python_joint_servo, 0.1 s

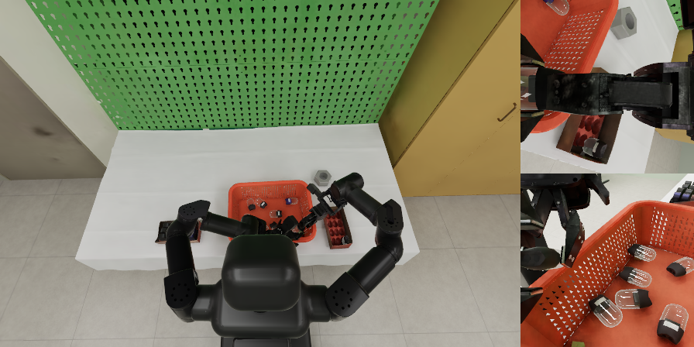R joints -87 -51 105 -84 -96 72 43, 366 -192 196, -38 63 -67, 35 -57 -74, 54. L joints -77 21 -113 -114 90 10 41, 354 -166 174, 43 -68 -59, -85 -53 0, 40. Camera -89 -21 1403, 53 3 -85, 1 -100 -2
right.servo_j([-1.513, -0.887, 1.825, -1.462, -1.670, 1.252, 0.746])
right.gripper.move(0.054)
left.servo_j([-1.344, 0.361, -1.975, -1.990, 1.573, 0.172, 0.707])
left.gripper.move(0.040)

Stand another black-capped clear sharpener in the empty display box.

right.gripper.move(0.051)
left.gripper.move(0.000)
